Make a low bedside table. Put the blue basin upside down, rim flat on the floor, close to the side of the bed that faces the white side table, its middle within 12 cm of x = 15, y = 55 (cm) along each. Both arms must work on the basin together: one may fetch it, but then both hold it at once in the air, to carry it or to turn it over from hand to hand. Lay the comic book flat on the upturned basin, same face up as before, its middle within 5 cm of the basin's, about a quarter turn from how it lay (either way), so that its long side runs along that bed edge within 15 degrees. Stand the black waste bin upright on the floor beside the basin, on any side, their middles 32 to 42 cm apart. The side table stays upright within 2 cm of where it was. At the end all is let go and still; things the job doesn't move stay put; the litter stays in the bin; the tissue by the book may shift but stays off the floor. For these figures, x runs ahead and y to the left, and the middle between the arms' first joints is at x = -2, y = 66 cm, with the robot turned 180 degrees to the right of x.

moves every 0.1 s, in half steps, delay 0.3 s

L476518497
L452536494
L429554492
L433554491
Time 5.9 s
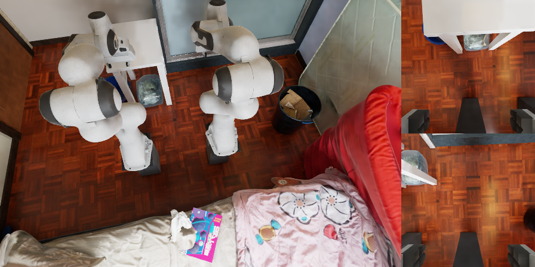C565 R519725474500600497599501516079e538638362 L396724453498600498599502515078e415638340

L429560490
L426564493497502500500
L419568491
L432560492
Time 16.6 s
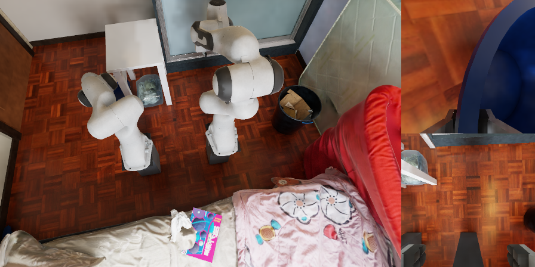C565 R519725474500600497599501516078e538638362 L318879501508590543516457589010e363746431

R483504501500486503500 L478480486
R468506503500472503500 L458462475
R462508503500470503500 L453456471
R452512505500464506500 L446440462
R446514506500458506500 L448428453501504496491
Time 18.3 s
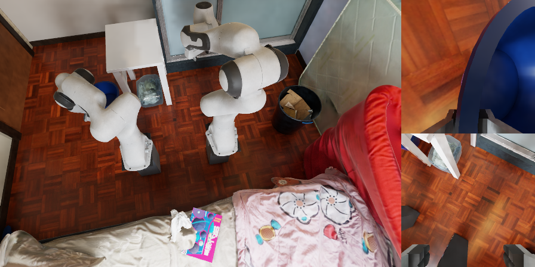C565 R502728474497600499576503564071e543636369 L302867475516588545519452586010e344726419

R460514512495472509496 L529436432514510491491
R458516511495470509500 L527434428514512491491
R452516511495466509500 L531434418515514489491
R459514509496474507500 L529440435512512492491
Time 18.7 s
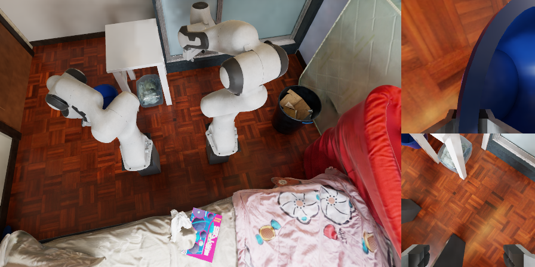C565 R498729475496600498567504574071e543635372 L304864464522585547521449583010e339720413

R458516511496472507500 L532438429511514491491
R455516511496470507500 L537436426512516489491
R452516511496468507500 L540434426514518488491
R447518511496464507500 L548430420515520486491
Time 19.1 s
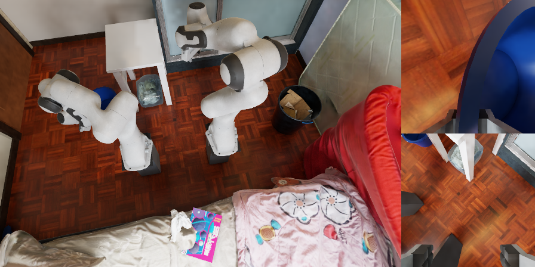C565 R493730475494600498555505583064e543635375 L305860453528582550522444580010e335715406

R442520510495458509500 L554426416519522485491
R451520510495464509500 L550430432516520488491
R449520508496462510500 L561426439519522485491
R449520508498458509500 L572424444520526483491
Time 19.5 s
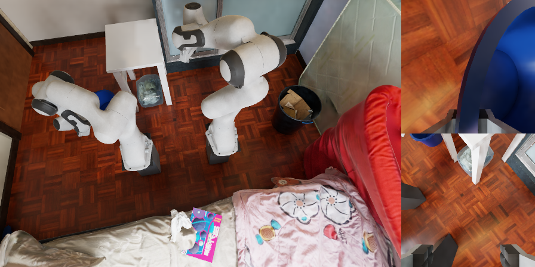C565 R488730475493600497541505591064e543634379 L309857442537578551523439576010e333710401

R458516505498466509500 L565430461519522488491
R456518504498464509496 L575430465521522486491
R455518502499460510500 L582426469523526483491
R460516502498466509500 L572432476521522486491
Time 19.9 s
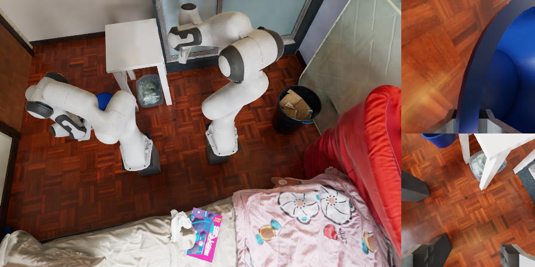C565 R482732476492600496522506597064e541633383 L315852433549570552525432569010e331706395

R459518501499464510500 L578430482522522485491
R460518499499462510500 L587428487526524483491
R463518499500466508500 L585430493525522485491
R464518498500464508500 L589430494526524483491
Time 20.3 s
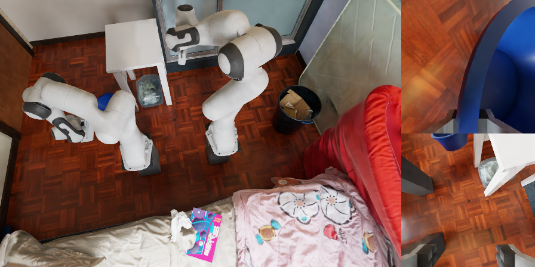C565 R477733475490599495504506600057e541632386 L324847428560561551525425561010e331703392

R463518496501462511500 L595428497526526483491
R466518496501464511500 L588430498525524485491
R466518493501464511500 L591428501526524483491
R467520492502462510500 L596426503527524482491
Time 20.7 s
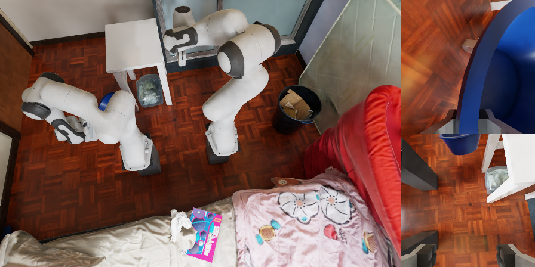C565 R473734474488599495486504599057e540632388 L335843427572550548524417551010e331702392

R470520492502466510500 L589430505526522483491
R471520487502466510496 L594430509525522485491
R472522486502464513500 L598432510525522485491
R477522484501466511500 L593434511525520485491
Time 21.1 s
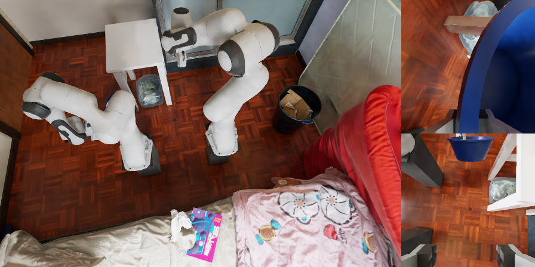C565 R469735473485599494468501595057e540632390 L347838426582538542520411541010e331701392

R479524481502466513500 L598436513525520485491
R481524480503466511500 L601436513526520486491
R481522480503466511500 L598440513525520487491
R480522477503466511500 L601442516523518486491
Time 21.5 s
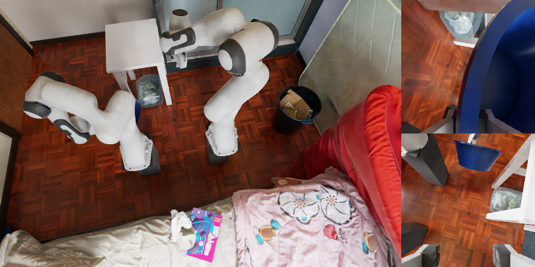C565 R465736471482598493452497588051e540632391 L360833427589527536515406532010e331701393

R480520477505466512500 L604444519523518486491
R482520475504466514500 L604446519523518486491
R483518474504466514500 L607450521522516488491
R486518474504466514500 L609454523521516486491
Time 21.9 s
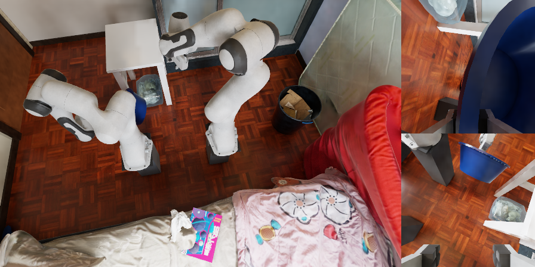C565 R463737468479598493438493578051e541632392 L373829428594517529511403524010e332701396

R486516474505466512500 L610458521521514486491
R489514479503476511500 L583466516518510489491
R489512479503476511500 L583470516518508492491
R489512477503474511500 L586470518518508492491
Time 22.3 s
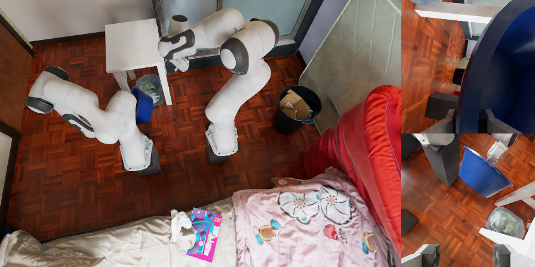C565 R461739466476597492426487566051e542632393 L386825431597509521506402517010e333701400

R487512475505468512500 L599468522518508492491
R490510478503476511500 L586472518517506493491
R489510477502476513496 L590472519517506493491
R490510475502474513500 L593472522517506491491
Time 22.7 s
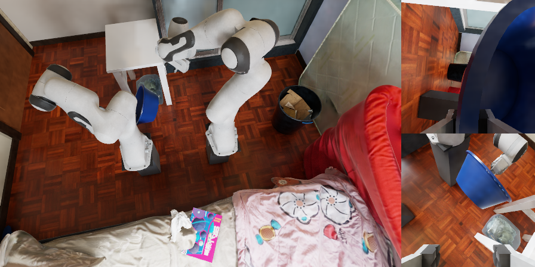C565 R459740463474596491418483555051e542632393 L397822434599503516501401513010e334703403

R489512474504470514500 L602470524517508491491
R492510476503476511505 L586474521515504492491
R490510475503474511500 L582474520514504494491
R490510475503474511500 L573474517514502494491
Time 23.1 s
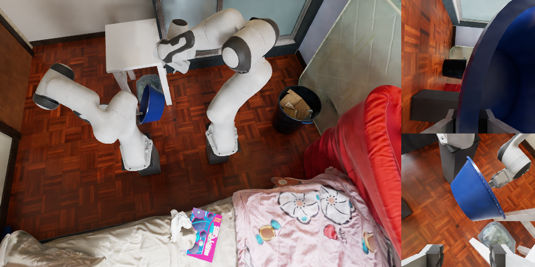C565 R457741461472595489412479543044e542632394 L408821437599499510498400509010e336706407

R490510475505474512500 L569472516514500494491
R490510478503476511500 L565472515514498494491
R495508482502484510500 L549476512511496497491
R492508479502478513500 L544476510510496495491
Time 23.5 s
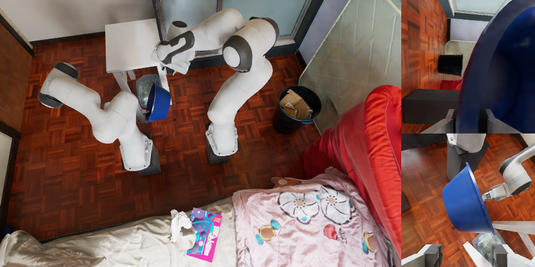C565 R456742459470595487408475531046e543632395 L418820440600495504495400506010e338709411

R492510476502474513500 L540476509510496495491
R490510475504472514500 L539476511510496495491
R493510478503478511500 L534476510510494498491
R492508479503480511500 L527478508510494498491
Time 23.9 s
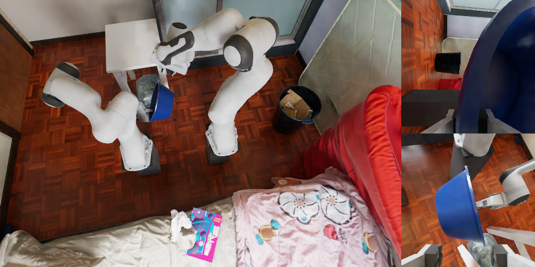C565 R454743457468594486406472520046e543632396 L423819441600493502493400504010e338711413

R493508478503478511500 L523478507507492498491
R492508476503478511500 L522478506507492498491
R492510479502480510500 L520478505507492498491
R495508482502484510500 L520478505507492498491
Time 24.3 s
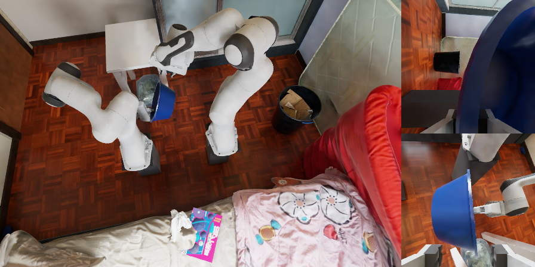C565 R453743455467593484406468508046e544632397 L425819441600492501492400503010e339711414

R496508486502488507500 L519480503507494498491
R499506489500494506500 L511484502
R500506492 L501488501
R500506492 L494492500
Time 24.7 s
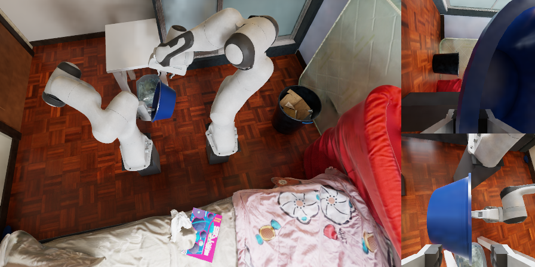C565 R452744453466592482406465499046e544632398 L427818442600491502491400501010e339711414

R501506493 L492494500
R501506493 L492494500
R501506493 L493494499
R500504494 L496496499
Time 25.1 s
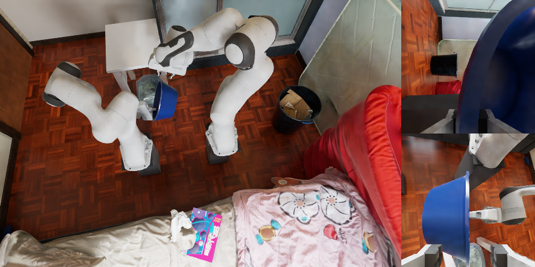C565 R452744452466592482406465497046e544632398 L429817442599491504491400499010e339711414

hold
hold
hold
hold
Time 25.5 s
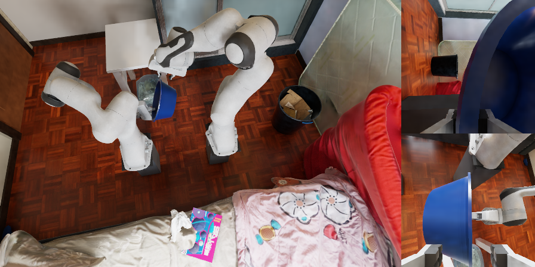C565 R452745452465592481407463497046e544633399 L428816442600491504491400499010e339710413

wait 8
R490520496500500503494
R483540492499498504494
R478556488500498503495
R480560493501498499505
R483562498503498494500
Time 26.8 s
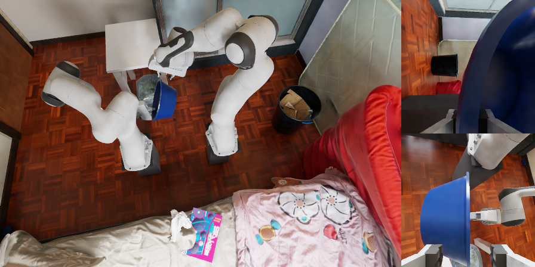C565 R451745451462591481408461497040e544633399 L428816442600491504491400499010e339710413

R483558504504498493500
R483552507504498493500
R485544508503500494500
R485534511501500493500
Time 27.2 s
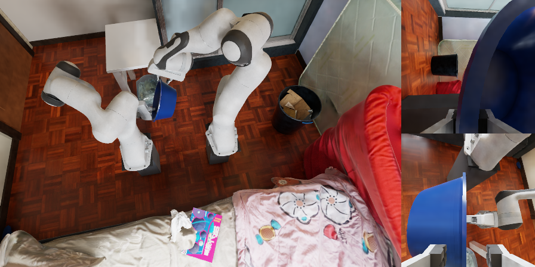C565 R449750448458589480410457497038e540632402 L428816442600491503491400499010e339710413

R484530512501500493500
R484530512503498494500
R482532511503498494500
R484532512504498493500
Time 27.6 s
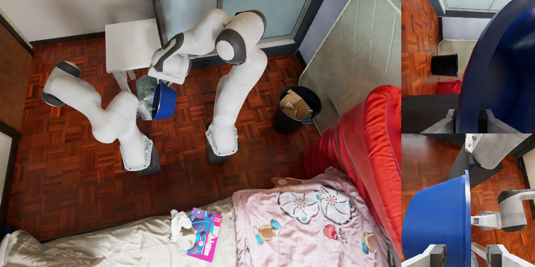C565 R448754447458589480410457497038e535632404 L428816442600491503491400499010e339710413

R484532512502498491500
R485528514502500491500
R488524513502500491500
R488520513504500493500
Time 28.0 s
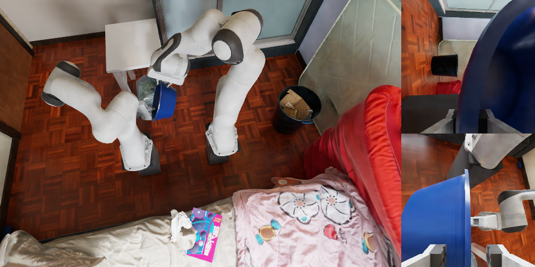C565 R447756447458588480410456497038e532632404 L428816442600491504491400499010e339710413

R489518512503498494500
R489516512503498494500
R489516512503498494462
R491518510503500494462
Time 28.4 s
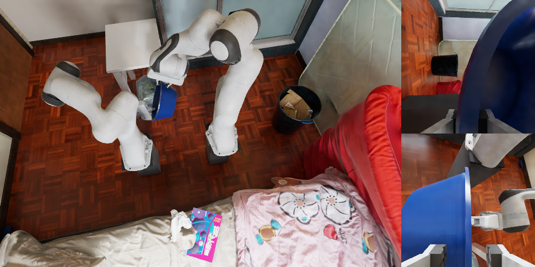C565 R447757447459589480410457497038e530632405 L428816442600491504491400499010e339710413

R493516507501500493477
R497512503501500496494
R499508501500500497494 L507496498
R501504499500500497494 L510492498
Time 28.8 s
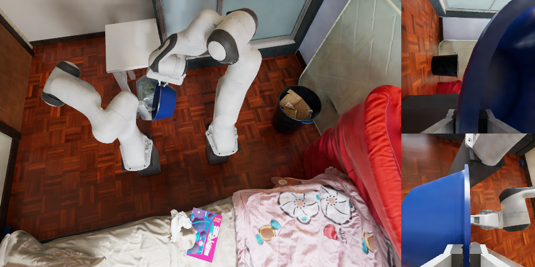C565 R445758448460589481409458496006e528632405 L427816442600492504492400499010e339710413

L511490497
R503502497 L510490498
R503502497 L510490498
R503502497 L508490500
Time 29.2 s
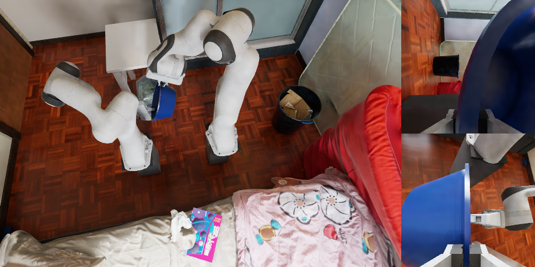C565 R445759449461590481409460496006e526633405 L427817442600492504492400500010e339710413

R503502497 L508490500
R504502496 L506490500
R504502496 L506490500
R504502496 L506490500
R504504496499500499516 L506490500
R504504496499500499516 L506490500
R504504496499500499515 L506490500
R501500496
R500496497 L490504499
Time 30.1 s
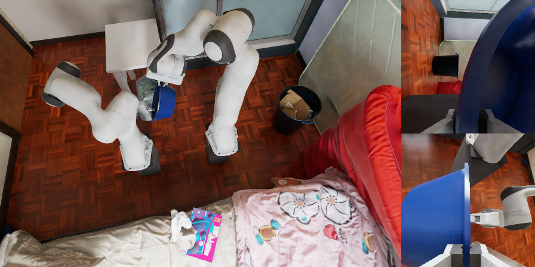C565 R445759449461590481409460496014e526633405 L428817442600491504491400500010e339710413

R500496497 L490504499
R500496497499500501478 L490504499
R500496497499500501478 L490504499
R501496496499500501489 L492502500
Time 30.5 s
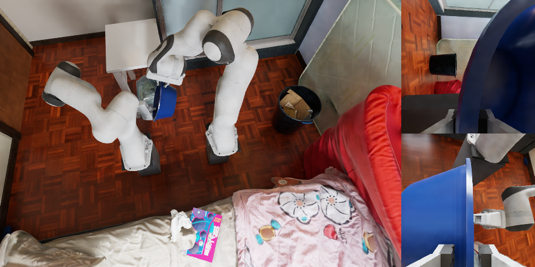C565 R445760449462590481408460496022e525633405 L429816442599490503490401500010e339710414

R501496496499500501494 L494500500
R501496496499500501494 L494500500
R501496496499500501494 L494500500
R501496496 L494500500
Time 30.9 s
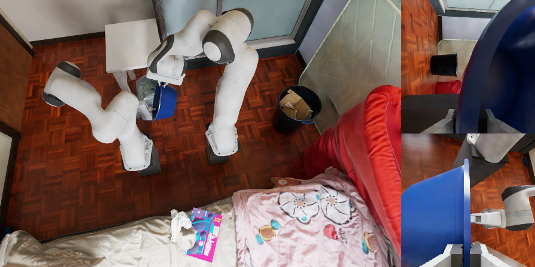C565 R445760449462590481408460496006e525633405 L428816442600491503491400499010e339710414

R501496496 L494500500
R501496496 L494500500
R500496497
R500496497
R500496497
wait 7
L501502499499500501531
L501502499499500501531
L501502499499500501527
L503502500499500501505
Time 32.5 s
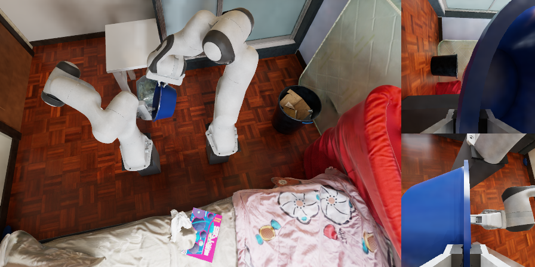C565 R445760449462590480408460496006e525633405 L428816442600491504491400499012e339710413

R503500503 L504502498
R502502504 L504502498
R502502504 L504500498
R502502504
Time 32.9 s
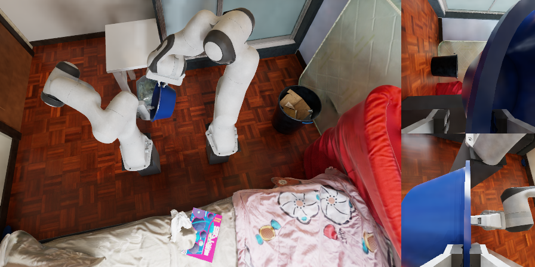C565 R445759448461590480409459497006e526633405 L427816442600491504491400499039e339710413

R502502504
R502502504 L472502501500496500515
R502502504 L441506500499492501515
L425506500499488501507
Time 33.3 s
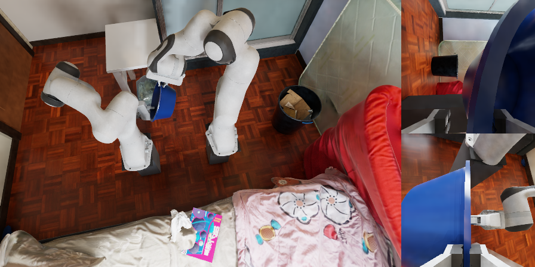C565 R445759448461590480409459497006e526633405 L428816442600491504491400499038e338710413

R507520498498508493494 L408504492499482499508
R514536496495520485494 L403500482500476497508
R515546495492526482494 L413498480501476496505
R515556495490530478494 L418496469501472496500
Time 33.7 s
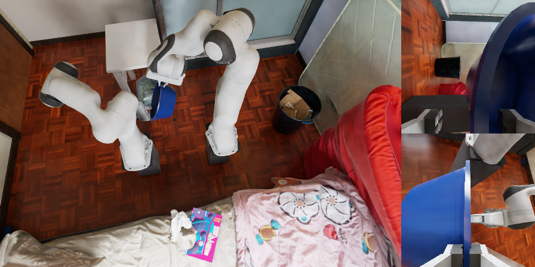C565 R445759448461590480409459497006e526633405 L422817441600494507494400500055e337708410

R514562496492532476494 L421494459503468497500
R513566498490532475494 L427492453503466497500
R511568499492534474494 L426488447501462499500
R511570499492534474494 L426486447501460499500
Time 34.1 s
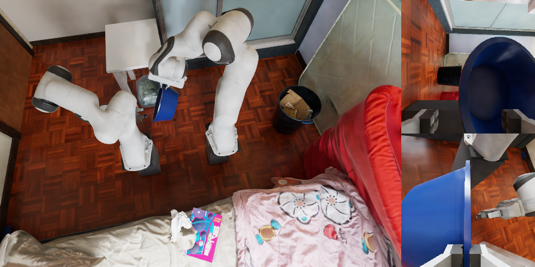C565 R448763447464591481407465508006e524633405 L408818438598495520495400501061e334705402

R510568501490534475494 L427484450501460499500
R507566501490534475494 L425482451501460499506
R506566503490536475494 L424484453503458500506
R504564504490534475494 L425484454503458500505
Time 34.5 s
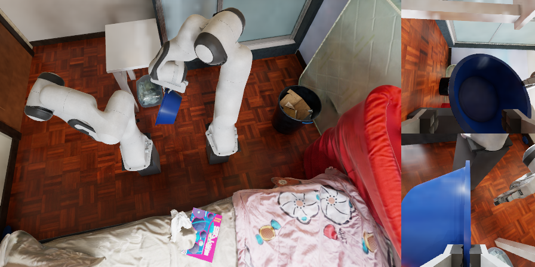C565 R452770445471594481406475524006e517634405 L397819429593497535496400502061e330703390

R503566503490534475494 L424486453503458500500
R503568503490534475494 L422486452503458500500
R503568503490534475494 L425486454501460501500
R503572500490536475494 L423488454503458503505
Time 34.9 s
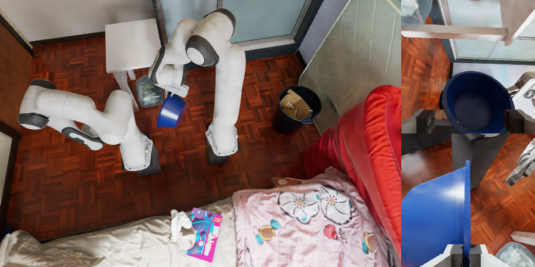C565 R455777444477595480409486539006e509636406 L386818421585498552497400502066e329700378

R504574496489536474494 L421488453503458503505
R503570494489534477494 L426490457504462501500
R504576487487536475494 L423492454504462501500
R505580480486538474494 L418494453503460503500
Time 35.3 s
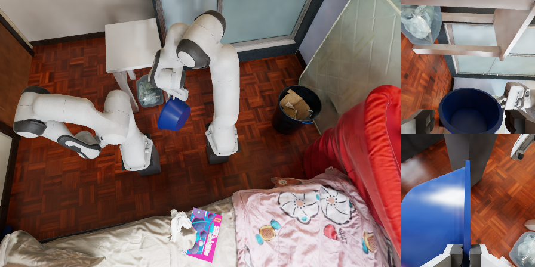C565 R458784443484597479416497554006e501639406 L375817412574501567498400503069e329697368

R503572479489532477494 L429496463503466503500
R505576467487534475494 L429496460503466503500
R506582457487538475494 L426496460504464504500
R504572460488534478494 L437496468506470503500
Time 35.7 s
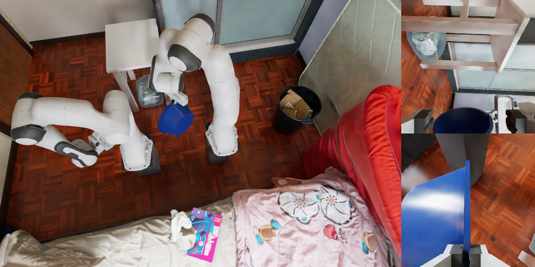C565 R460792440490597476426509567006e493643406 L365816404561503579498400505070e331694358

R505576453489532477494 L439498466506470503505
R504578447489534477494 L440498468504472501505
R503574446490532478494 L443498470504474501500
R504578439489534477494 L445498469504474501500
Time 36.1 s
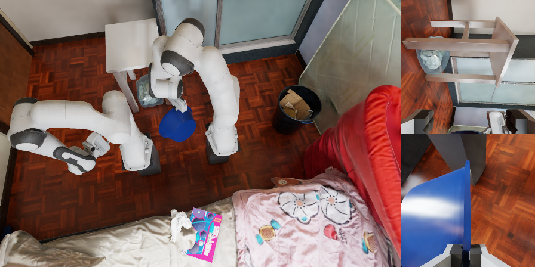C565 R463800434496596472439520576006e485647406 L356815398549504587499400505070e333693352

R505582435487536475494 L443498468504474501500
R505580440489534477494 L448498472504476501500
R508582437488532478494 L450498471504476501500
R509582433486534479494 L452498473504478501500
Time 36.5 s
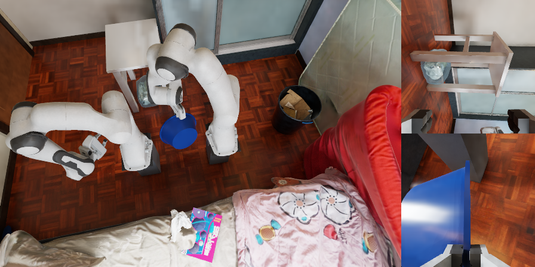C565 R464807425501595468453529584006e478653405 L349815393539505592500400506073e334692347

R509580433485532481494 L453496474504478501500
R510580429484532482494 L456496477504480501500
R513580426482534484494 L458496478503482500500
R514578424479534487494 L459498479503482500500
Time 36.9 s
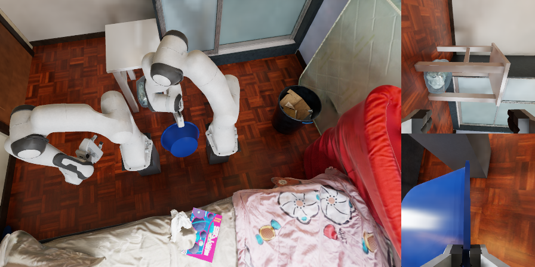C565 R467815415504592462469537588006e472659404 L344815389530506595500400506073e336692343

R517578421478534488494 L464498481504484498505
R519576420475532491494 L467498483504484498505
R517576418476532494494 L468498485504486498500
R514564440481524497494 L474498487504488498500
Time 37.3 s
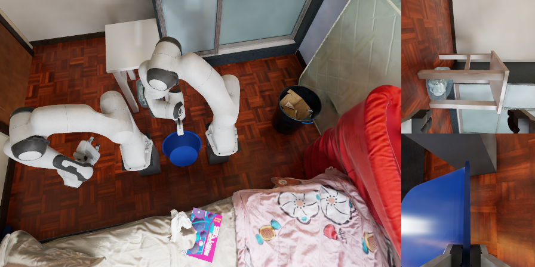C565 R469823403504589454484546587006e466666404 L339815386523507597501400507074e337692341

R512564438480522498494 L475498489504490498500
R509566433479524500494 L475498489504490498500
R510570420476526500494 L474498490506490497500
R509562436482520500494 L478498491506490497500
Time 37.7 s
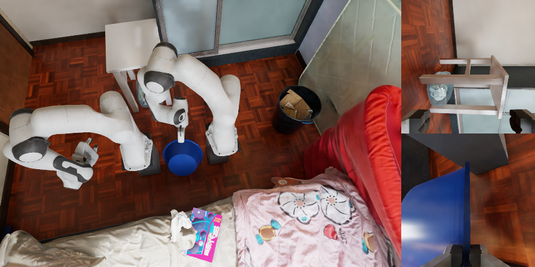C565 R472829392500584445498555584006e462674406 L337815384519507598502400507077e337692340

R505568435482518500494 L480498493506492497500
R501570431480520501494 L481498494504492496500
R494576420476522503494 L481500494504492496500
R498566436480518501494 L483500495504492496500
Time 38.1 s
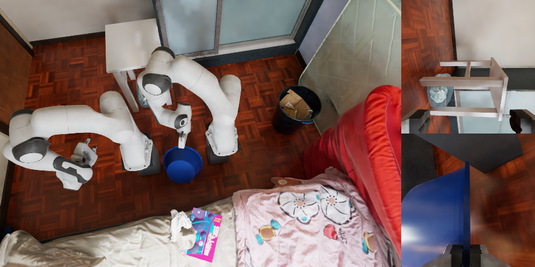C565 R474834382494578438506563578006e458682408 L335814383517507598502400507077e338692339

R494572435480516501494 L484500494504494498500
R488574433480516504494 L486498495504494498500
R480578423478518504494 L486498495504494498500
R485570436482516502494 L488500495504494498500
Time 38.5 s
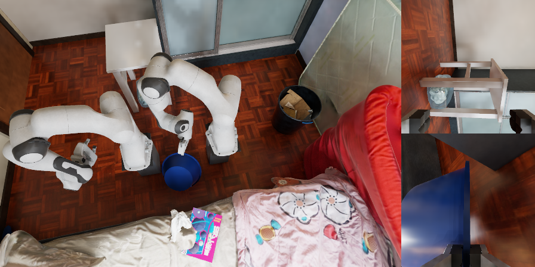C565 R473840373488572431511570571006e455690409 L335814383516507598502400507077e338692339

R488578435480516504494 L493502496
R487584434478516504494 L496504499
R485584436476516505494 L499506501
R489598444473514506494 L502508504
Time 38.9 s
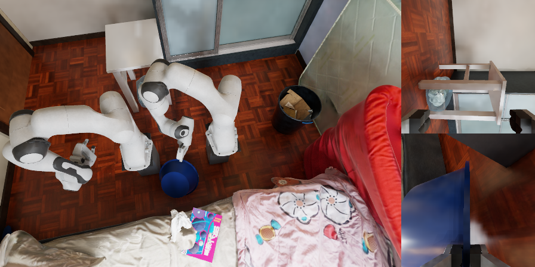C565 R470846363483565426514576563006e453700410 L333814382514506599501400506077e338692338

R492610452469512507494 L503508503
R500612467468508506494 L503508503
R507610480468506506494 L503506503
R514592491473504503494 L500504503
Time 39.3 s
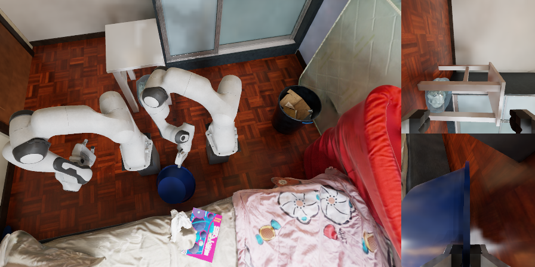C565 R467855355477556421514583554006e452712411 L333813382513506599501400506077e338692338

R517574496477504501494
R517550496484502499494e514568491
R515532495487500496494e508544485
R515528492490498496514
